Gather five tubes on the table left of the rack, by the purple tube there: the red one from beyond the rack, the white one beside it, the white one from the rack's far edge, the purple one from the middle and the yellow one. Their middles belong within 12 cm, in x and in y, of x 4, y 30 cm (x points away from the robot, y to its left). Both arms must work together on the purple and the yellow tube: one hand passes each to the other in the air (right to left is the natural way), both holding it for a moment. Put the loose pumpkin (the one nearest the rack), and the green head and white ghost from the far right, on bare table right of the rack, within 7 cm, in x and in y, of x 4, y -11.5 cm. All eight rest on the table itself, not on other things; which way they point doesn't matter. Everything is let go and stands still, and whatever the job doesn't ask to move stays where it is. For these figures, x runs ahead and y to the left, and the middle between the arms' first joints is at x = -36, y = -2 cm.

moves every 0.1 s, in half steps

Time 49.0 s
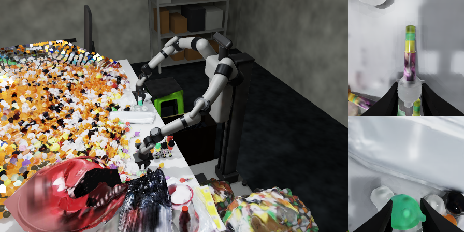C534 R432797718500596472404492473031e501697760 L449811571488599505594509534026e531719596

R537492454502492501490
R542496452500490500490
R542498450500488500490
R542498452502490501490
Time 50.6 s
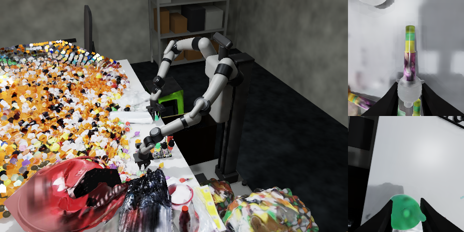C534 R463800676507596473417490444031e497700752 L449811571488599505594509534025e531719596

R508534496
R510536497
R506530500
R504524501
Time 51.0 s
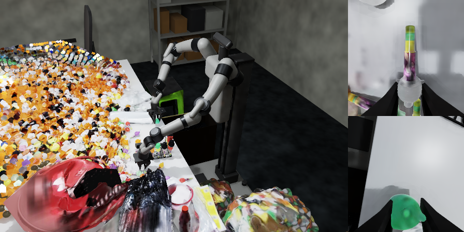C534 R465805674508596472418490444031e496704751 L449811571488599505594509534025e531719596

R504520501
R503518503
R501516503
R501516503
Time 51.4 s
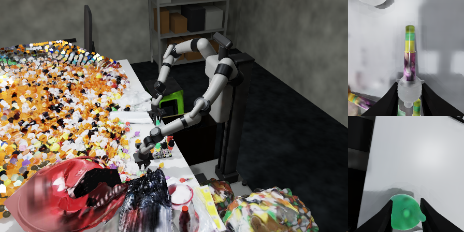C534 R465808674508596472418491444031e495706750 L449811571488599505594509534025e531719596

R501514503
R501514503
R500510504
R500506504
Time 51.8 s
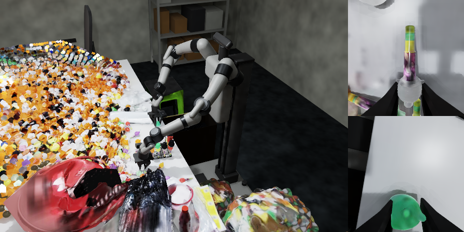C534 R466810674508596473417491444031e495707749 L449811571488599505594509534025e531719596

R500502504
R500504504
R500502504
hold
hold
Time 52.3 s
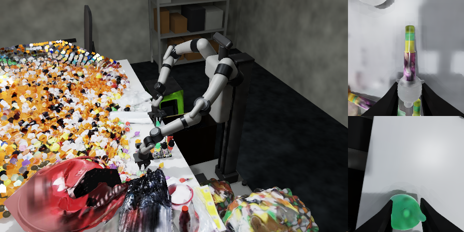C534 R465810674508596473417491445031e495707749 L449811571488599505594509534025e531719596

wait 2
R499502502501498498516
R500502500501498498516
R500500500500500500515
R503498497
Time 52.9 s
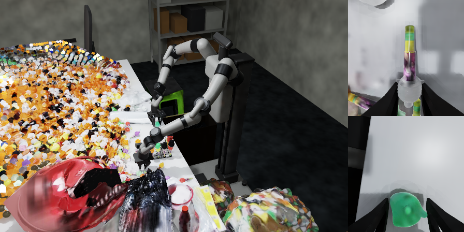C534 R465810675507596473417491445045e495707749 L449811571488599505594509534025e531719595

hold
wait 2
R500490500 L502476501
R500480500 L502450501500502500490
R503468499 L514432490498516499490
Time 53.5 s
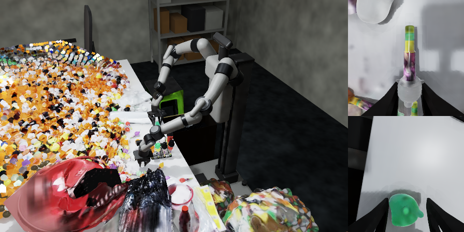C534 R465808673507596473418490444045e495706750 L448806575488599507595510531025e534717593

R500464506 L525424473496526499490
R496462518 L545448472496534494490
R493458525 L551466478496536494490
R487460536 L558484483498538495490
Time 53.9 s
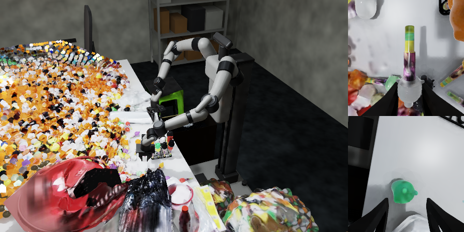C534 R464800676507596473418490444045e497701752 L454796572489599508599510507025e541709586

R484466543 L560490478498538495490
R481476551504500500500 L561496474496536494490
R480482554506498500500 L562500478496536494490
R475490555507498503500 L558500481498538495490
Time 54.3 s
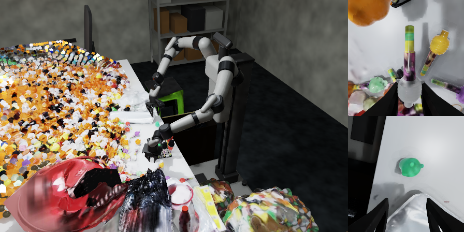C534 R461796685508597475419492442045e500696756 L465795569495599509598507479025e546707583

R473496560511498504500 L556500481498538495490
R472498562511498504500 L555500480497536497490
R474498559509498504500 L555498478497534497490
R473500560509498504500 L558498477497534497490
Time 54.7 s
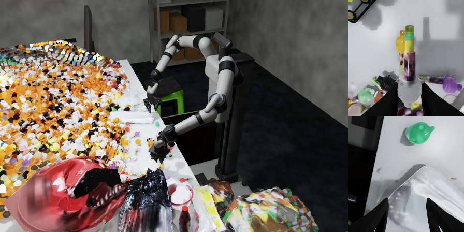C534 R457796694506598481420493440045e502693758 L474795567499600508590505456025e549706581

R473500560509498504500 L555500478499536497490
R476500559510498502500 L555500480499536497490
R473498560509498504500 L553500484499536497490
R471496560509498504500 L555500478499536497490
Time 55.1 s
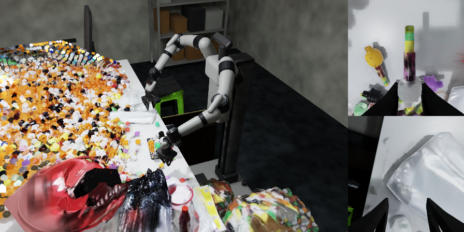C534 R452797706505599488422496438045e503692759 L486795564503600507572503431025e553705579

R473496560511498504500 L551498483499536497490
R472498558511498504500 L552504485499536497490
R474498557509498504500 L554512486499538497490
R474498559509498504500 L551526485499536497490
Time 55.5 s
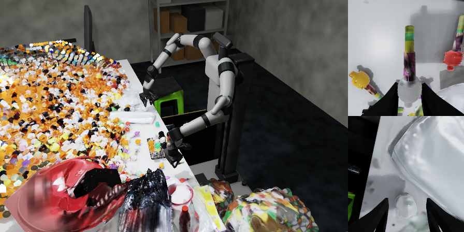C534 R447796717502600495423498436045e504691760 L495796561505600504550501414025e557707577

R476498559509498504500 L545538487500536496490
R485500539 L532528495500522496490
R492500527 L519530501501508496490
R495500519 L510530497
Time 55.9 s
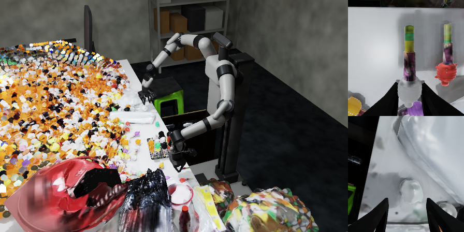C534 R444796723501600497424499435045e505691761 L500802559507600503538500408025e559712577

R491500524 L505530498500504500490
R493500523 L504530506e492506505
R495500519504500501500 L506524502e492500505
R494498515 L501514496497502501490
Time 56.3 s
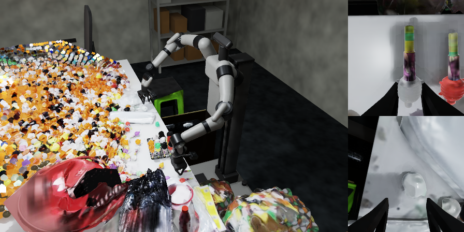C534 R443797726500600498424499435045e505691761 L502808560509600504536500407025e558714578

R495498513 L495508496
R495500513 L501512498500502500490
R495498513 L500512500
R495498513 L502514501
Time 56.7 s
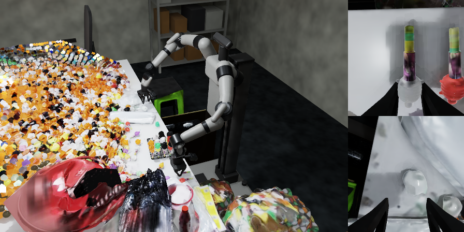C534 R442797727500600499424499435045e505691761 L501809559508600503535500406025e557715578

R495500513 L503512499500502500490
R496500511 L501506498
R499500508 Le493492502
R498498506 Le493490502
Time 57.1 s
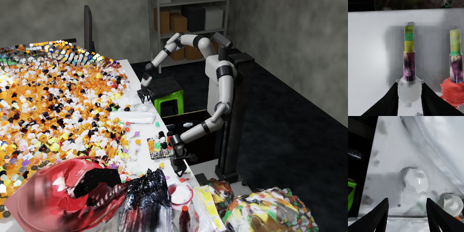C534 R442797727500600499424499435045e505691761 L502811559508600503534500406025e557716578

R498498506
R499498504
R500500504 L502504501
hold
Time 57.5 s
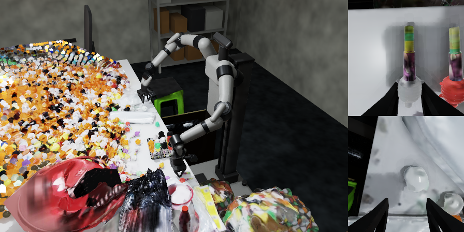C534 R442796728500600499424499435045e505691761 L501811559508600502534500406025e556715578

hold
hold
hold
R500500500501500498510 L500500500500500500516
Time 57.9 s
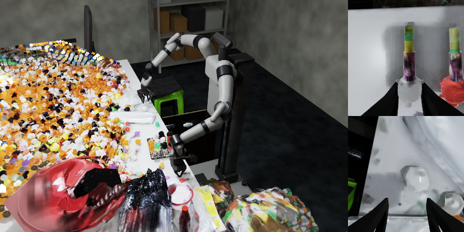C534 R442796728500600499424499435047e505691761 L501811559508600502534500406025e556715578

R500500500501500498510 L500500500500500500516
R499500497500500500505 L500500500500500500515
L500500500500500500505
hold
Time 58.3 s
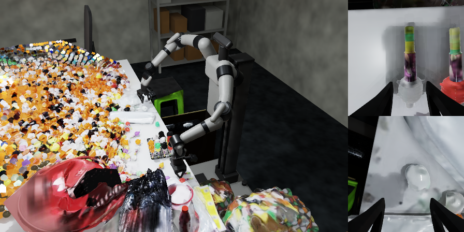C534 R442796729500600499424500435054e505691761 L501811559508600502534500406038e556715578

hold
hold
R498502495 L500474500
R496504492 L497448501
R494506487497500501500 L483432500496498500500
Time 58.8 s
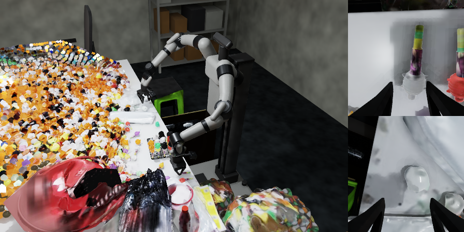C534 R442797728501600499424500435054e505691761 L500806561507600505535502406039e557712578

R492506488 L471428498494494500500
R492504493499500504500 L467434509497494501500
R493506491 L456452515497488501500
R492508493499500504500 L445470522495482502500
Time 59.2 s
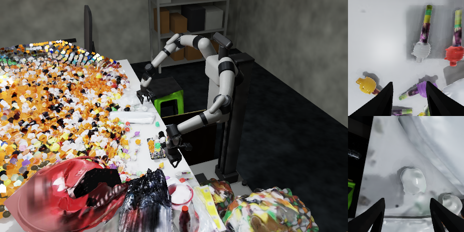C534 R441798727500600498424499435054e504692761 L492795563505600504543501410039e554705579

R493510489497500503500 L436476529496480505500
R491506495 L454482519497486503500
R493506497 L455484513497486503500
R493508497498500506500 L446490518497480503500
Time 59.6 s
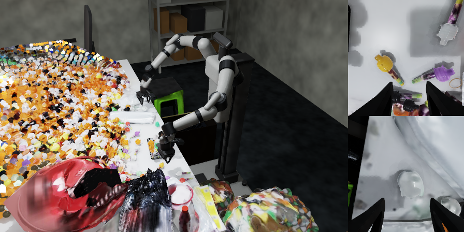C534 R440799726498600497424497435054e503693760 L482792568502600503554502416039e549703581

R494512493 L435490531497478503500
R497508497 L453490523497488503500
R498510495497500501500 L454488519497488503500
R494512498497502503500 L447490521497480503500
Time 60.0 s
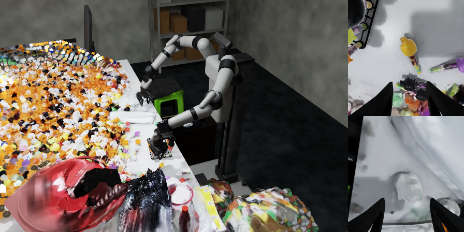C534 R440801725497600496424495435054e503694760 L472790573499600503563503422039e544703584

R497516497498500506500 L436488527497478503500
R498510495 L454490526499488502500
R497510497 L456492526497486501500
R497512497 L445490526497478503500
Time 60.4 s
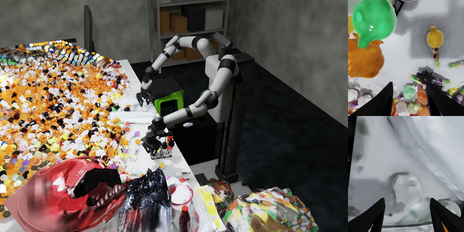C534 R440803725495600495424493435054e503695760 L461789578497600501574503433039e538704588

R498516495497500501500 L435488536498476506500
R496512499 L454490532499486504500
R496512499 L462496533499486504500
R495510496 L459500542499480504500
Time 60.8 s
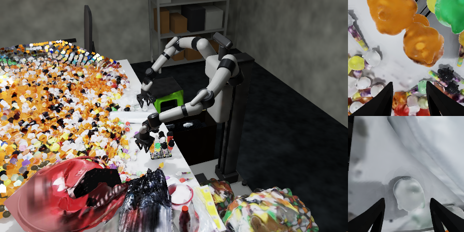C534 R440806726495600494424492435054e502697760 L450788584493600499583505445039e534705592

R496514494 L456506554497478503500
R497510497 L470506553499490502500
R497510497 L478510554499488502500
R495512496 L482516555497480501500
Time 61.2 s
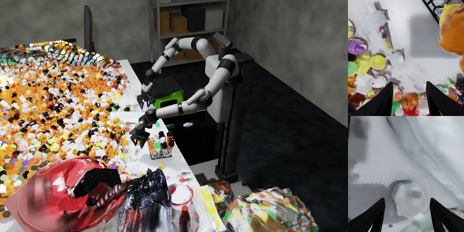C534 R440808725495600494424492435054e502698759 L443789593489599497588508454039e532706594

R495514496 L486522561497480501500
R497510497 L488516555502488501500
R497508497 L491514546502494501500
R495506496 L494512534498494499500
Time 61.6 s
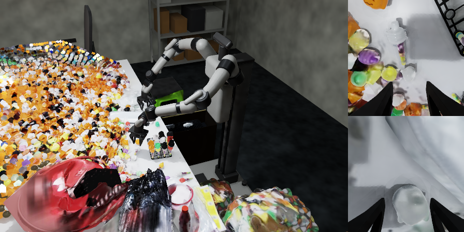C534 R440810725495600494424492435054e501700759 L440792602488599495593510464039e530708596

R495506496 L497514535499496497500
R495506496 L497512537501498498500
R494504498 L498510527
R497504497 L501508520501498498500
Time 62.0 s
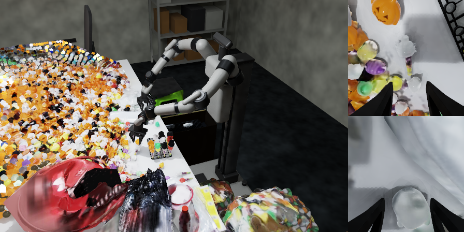C534 R440811725495600494424493435054e501701759 L438794608488599495594510467039e528710598

R495502496 L503508516
R495502496 L503506516499498497500
R494502498 L503506516
R496502499 L503506516
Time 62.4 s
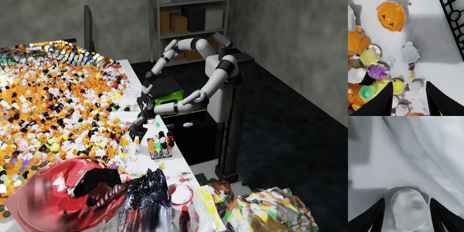C534 R440812725495600494424492435054e501701758 L438795610488599495594510469039e528711599

R499502497 L501506513498500499500
L503506510
L504504508
L502502505
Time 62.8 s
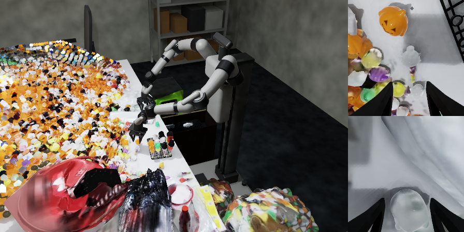C534 R440812725494600494424492435054e501701758 L438796612487599494595510469039e527711600

L503502503
L503502503
L503500503
hold
hold
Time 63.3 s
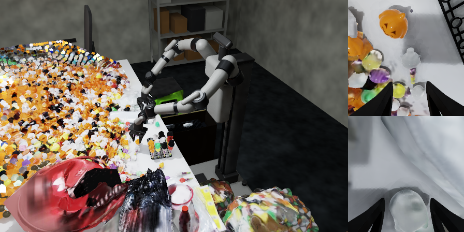C534 R440812725494600494424492435054e501701758 L438796612488599494594510469039e527711600

hold
hold
R499500502500500500460 L501500498500498500506
R499500502500500500460 L501500498500498500506
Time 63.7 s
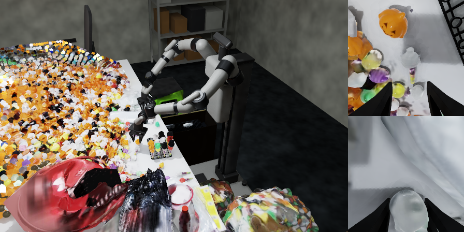C534 R440812725494600494424492435035e501701758 L438796612488599494595510469041e527711600

R499500502500500500460
R498500499500500500472
R498500499500500500472
R500500500500500500472
